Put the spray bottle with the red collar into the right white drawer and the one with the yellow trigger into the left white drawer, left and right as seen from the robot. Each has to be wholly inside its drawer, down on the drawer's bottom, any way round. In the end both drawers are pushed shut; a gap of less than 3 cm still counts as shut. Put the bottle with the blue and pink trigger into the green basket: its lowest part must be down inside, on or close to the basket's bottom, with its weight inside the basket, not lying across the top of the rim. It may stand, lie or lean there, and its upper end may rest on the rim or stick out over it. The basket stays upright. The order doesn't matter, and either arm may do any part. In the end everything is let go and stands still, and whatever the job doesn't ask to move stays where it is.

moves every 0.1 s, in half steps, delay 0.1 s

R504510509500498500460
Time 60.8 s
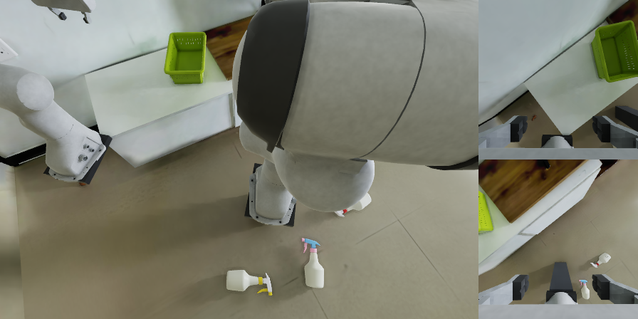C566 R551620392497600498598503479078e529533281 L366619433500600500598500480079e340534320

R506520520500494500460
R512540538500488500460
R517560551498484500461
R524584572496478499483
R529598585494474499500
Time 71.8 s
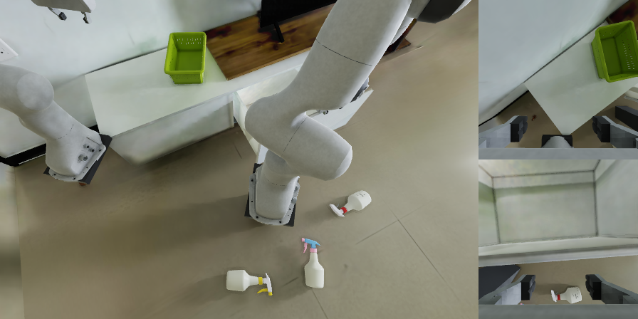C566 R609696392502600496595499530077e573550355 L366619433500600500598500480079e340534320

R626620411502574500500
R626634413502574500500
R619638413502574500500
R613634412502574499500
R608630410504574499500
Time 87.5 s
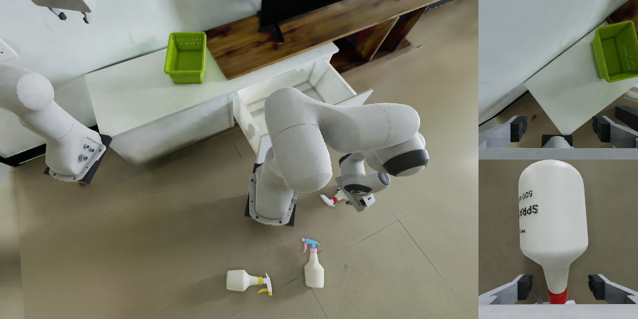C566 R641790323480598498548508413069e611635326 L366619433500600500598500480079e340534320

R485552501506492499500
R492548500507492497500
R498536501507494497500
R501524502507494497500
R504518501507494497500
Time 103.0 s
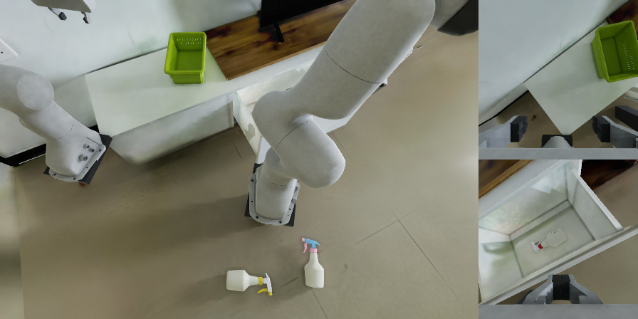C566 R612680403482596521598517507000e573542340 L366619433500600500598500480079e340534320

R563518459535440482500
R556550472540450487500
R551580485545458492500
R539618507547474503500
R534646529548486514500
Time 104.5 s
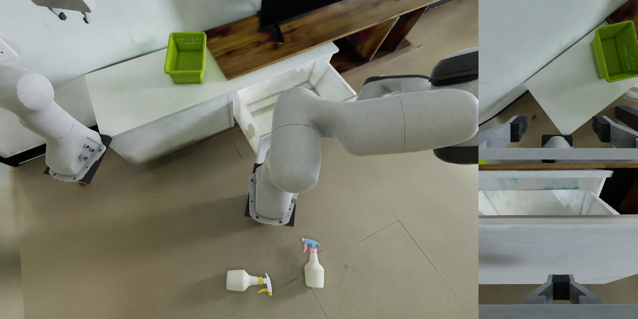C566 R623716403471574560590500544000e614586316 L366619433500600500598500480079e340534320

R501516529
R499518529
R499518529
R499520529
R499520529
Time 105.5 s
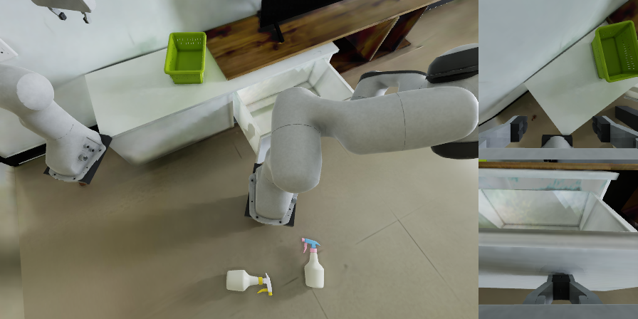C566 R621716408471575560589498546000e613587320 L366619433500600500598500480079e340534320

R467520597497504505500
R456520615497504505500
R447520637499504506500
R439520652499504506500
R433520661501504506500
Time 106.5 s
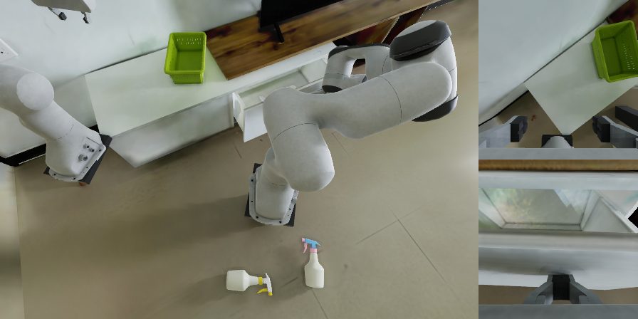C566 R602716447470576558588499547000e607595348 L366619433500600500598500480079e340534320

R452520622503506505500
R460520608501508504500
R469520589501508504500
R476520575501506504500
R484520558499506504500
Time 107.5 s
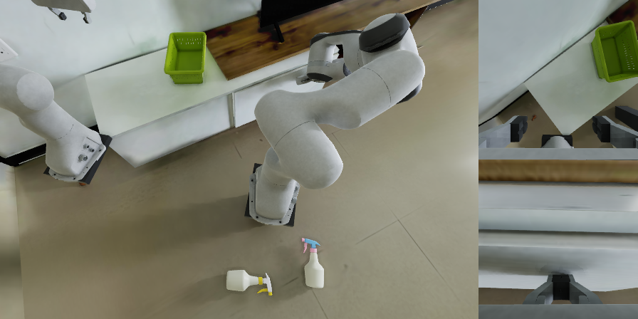C566 R592716467470574560589498546000e599600362 L366619433500600500598500480079e340534320

R495520532499506504500
R494520535497506503500
R494520535497504503500
R494520535
R494518535
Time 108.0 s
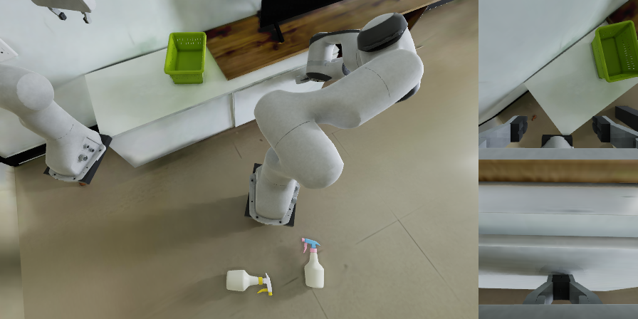C566 R591716469471575560589498546000e598601364 L366619433500600500598500480079e340534320

R494518534
R495518530
R498518526
R499518522499504504500
R499518522499504504500
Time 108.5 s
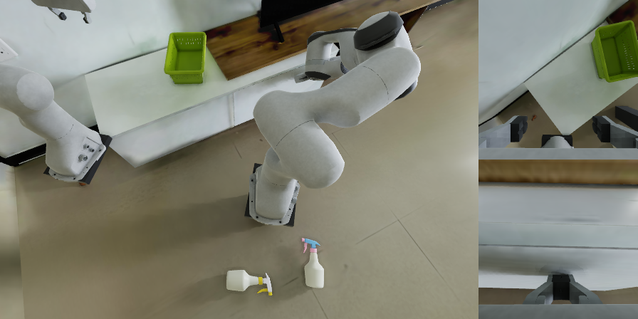C566 R591716471471575560589498545000e597601365 L366619433500600500598500480079e340534320

R499518520
R500516516
R502510511
R500506508
R500502508
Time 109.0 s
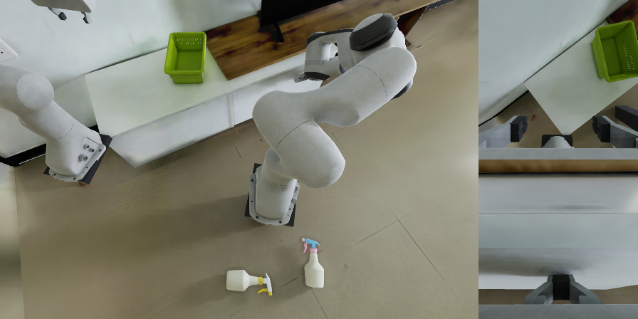C566 R591719472471575560590500544000e596603367 L366619433500600500598500480079e340534320

R499500506
R499500506
R499500506
R508500492498500500500
R518500476497500497500
R538500445493500494500
R556498413487500493500
R580488373481502491500
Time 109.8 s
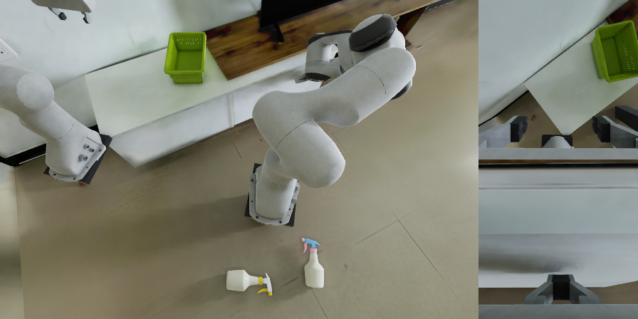C566 R594721470472576559590500543000e597602365 L366619433500600500598500480079e340534320

R595474342477504493500
R596448319476510496540
R591428308475516500540
R579406305476524505540
R567392304476532507539
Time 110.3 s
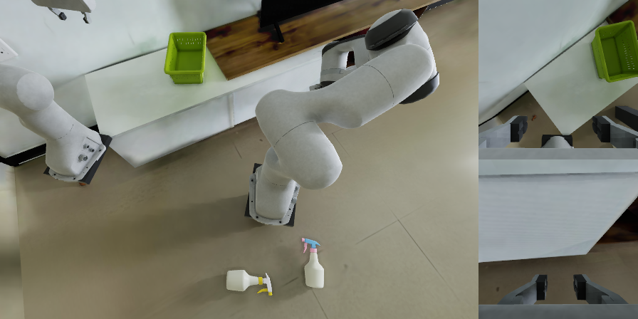C566 R614717447480583553594501534047e601591355 L366619433500600500598500480079e340534320

R557388302475542510523
R552392299474548512509
R549408292474554514500
R551424286474560514500
R550448282474564516500
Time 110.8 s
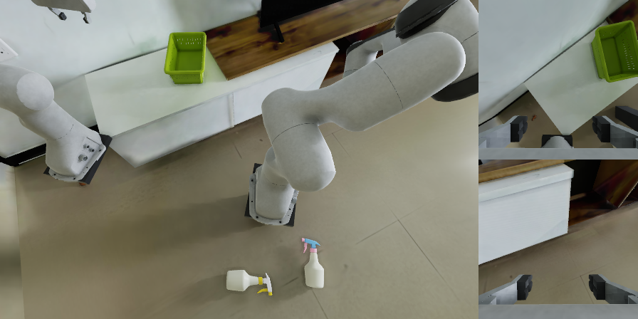C566 R631701420491587548600509502070e602571341 L366619433500600500598500480079e340534320

R546468279475568519500
R541492284477570519500
R536508287479572520500
R531526293479572520500
R526540296479574520500
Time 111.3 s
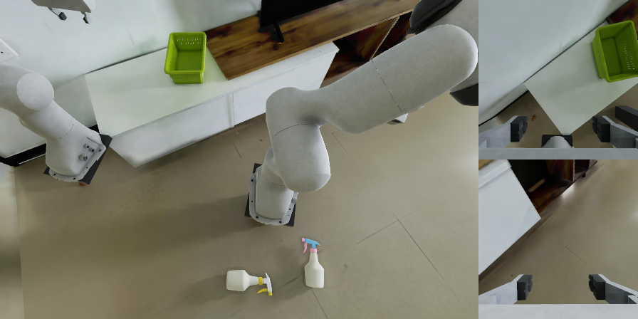C566 R645701387501592539589517457070e600563330 L366619433500600500598500480079e340534320

R519546301481574518500
R513554306481574518500
R505560308483576519500
R501566307484576517500
R493566311484578517500
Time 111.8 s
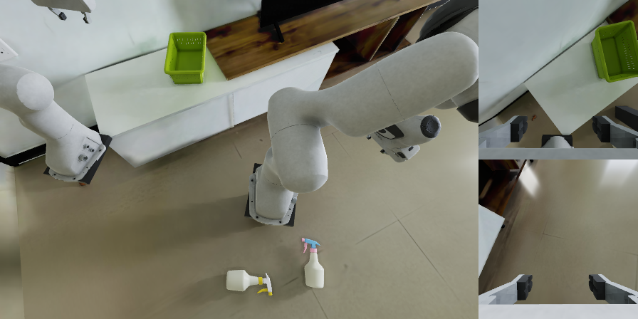C566 R652711355505596528558520421070e604566323 L366619433500600500598500480079e340534320

R489568314484578517500
R480568316484578517500
R473566319484578515500
R462564322486578515500
R455564327486578515500
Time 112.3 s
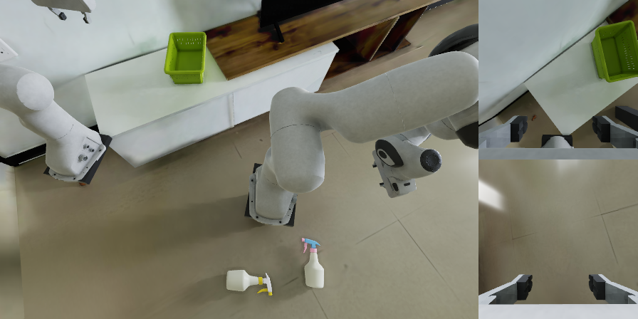C566 R653724324507598517513516402070e609575315 L366619433500600500598500480079e340534320

R444564328486578517500
R439562331486580517500
R429562339486580517500
R423562346488578516500
R414562352490578516500
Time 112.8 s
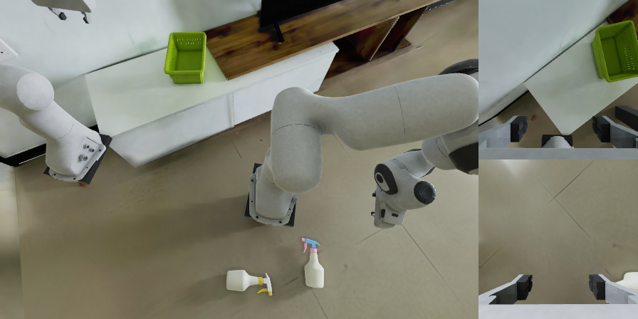C566 R646737296503600507465508407070e613586307 L366619433500600500598500480079e340534320

R409562355492580517500
R401562361492580517500
R396560366492580517500
R390560375492580517500
R384560382492580517500
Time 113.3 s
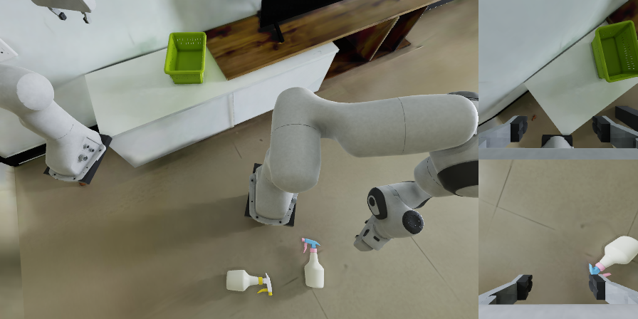C566 R633749271496600501426498433070e615598301 L366619433500600500598500480079e340534320

R378562389492580517500
R376562392492582517500
R371560402492580517500
R370560407492580517500
R379552422492570515500
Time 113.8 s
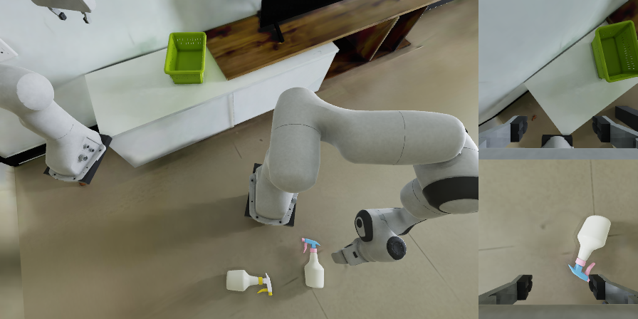C566 R616761253486599500404487475070e615610295 L366619433500600500598500480079e340534320

R388544434493564513500
R409530452493550511500
R424520465496540509500
R442506478497528505500
R454498487499520504500
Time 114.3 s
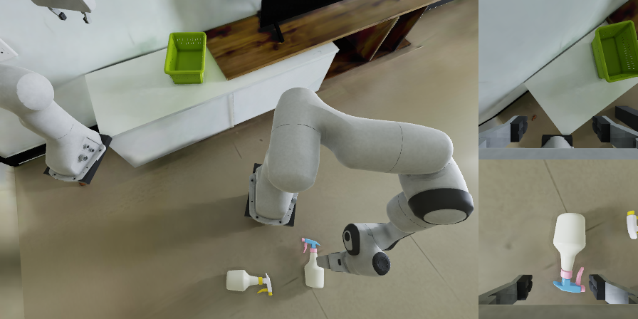C566 R604769245480598501402480501070e613620292 L366619433500600500598500480079e340534320

R459490490500516502500
R461488491500514502500
R459488492500512502500
R459488492500512502500
R461488493501508504500
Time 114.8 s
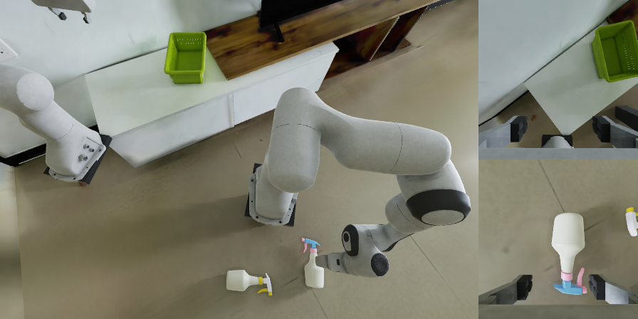C566 R603770244481598501402481506070e613621292 L366619433500600500598500480079e340534320

R468488495
R482488500
R497490505
R504492507
R509492506
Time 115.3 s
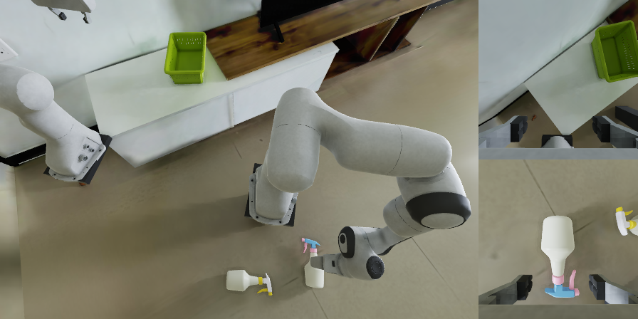C566 R598769243479598501403479508070e613621290 L366619433500600500598500480079e340534320

R507492506
R503494505
R501498504
R499502504
R499504504
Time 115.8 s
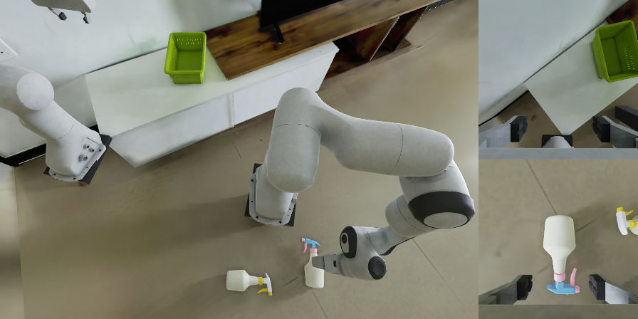C566 R600768243479598502402479508070e613619290 L366619433500600500598500480079e340534320

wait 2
R499502498
R499502496
R499502496
R499502496
R499502496
R499502496
R496516499
R494528501
R489550504498502500500
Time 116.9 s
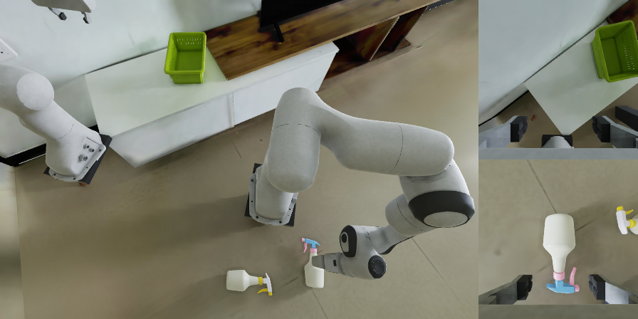C566 R599768244479598502403479507070e613621290 L366619433500600500598500480079e340534320

R486570507
R486594509
R484610508e465600473
R485614503495502497500e459606472
R486614499495504495500
